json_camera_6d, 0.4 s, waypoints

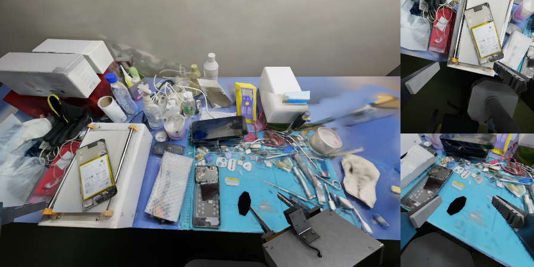R 159 167 338, -26 -22 94, 92 -34 17, 72. L -295 120 218, -6 20 98, 98 -16 10, 78. Camera 466, -3 -50 -86
{"right": {"position": [0.159, 0.167, 0.338], "rotation": [-0.281, -0.914, -0.294, 0.924, -0.340, 0.173], "gripper": 0.072}, "left": {"position": [-0.295, 0.120, 0.218], "rotation": [-0.174, -0.966, 0.190, 0.983, -0.158, 0.097], "gripper": 0.078}}

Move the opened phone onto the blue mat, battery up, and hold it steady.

{"right": {"position": [0.153, 0.167, 0.343], "rotation": [-0.280, -0.914, -0.294, 0.924, -0.339, 0.174], "gripper": 0.070}, "left": {"position": [-0.281, 0.113, 0.236], "rotation": [-0.242, -0.968, 0.072, 0.963, -0.230, 0.143], "gripper": 0.078}}
